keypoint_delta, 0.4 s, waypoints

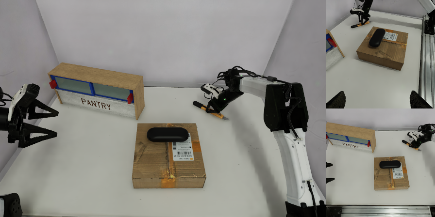R 248 655 736, -39 86 34, -65 0 -76, 53. L -293 403 379, 86 42 29, 32 -1 -95, 82. Camera 678, 1 67 74, 100 -2 0

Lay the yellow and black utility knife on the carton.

R499508496503502502497501495 L500500499501500496497500504
